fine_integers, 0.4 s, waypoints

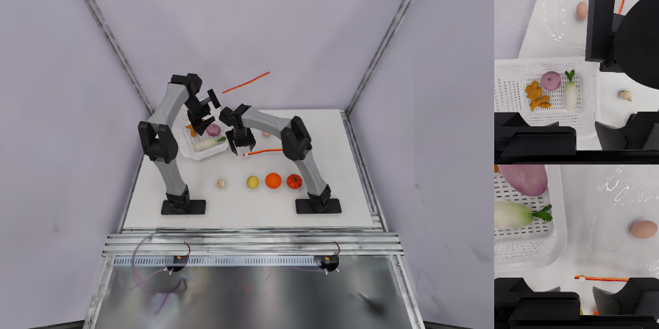R 252 29 89, 16 2 -99, 33 -94 3, 67. L 317 236 195, 8 -23 -97, -93 -38 1, 74. Camera -339 -6 955, 51 2 -86, 0 -100 -2
25166,2880,8851,30811,5305,2576,6701,31730,23571,19536,24700,-16597,2984,7399

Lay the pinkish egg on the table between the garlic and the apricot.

33844,-4477,11376,27665,15026,3010,6649,31726,23571,19535,24685,-16620,2979,7400
